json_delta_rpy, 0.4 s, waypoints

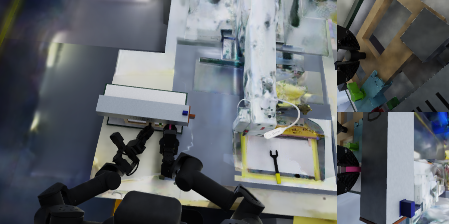R 490 -24 169, 86 3 -51, 2 -100 -1, 10. L 498 80 84, 85 -39 -35, -2 -70 72, 20. Camera 62 -41 1441, 37 2 -93, 9 -100 1

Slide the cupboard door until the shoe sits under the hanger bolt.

{"right": {"position": {"x": -2.0, "y": 0.8, "z": 0.2}, "rotation": {"roll": 0.0, "pitch": 0.0, "yaw": 0.5}, "grip": 0.24}, "left": {"position": {"x": 0.0, "y": 0.4, "z": -0.1}, "grip": 0.00}}
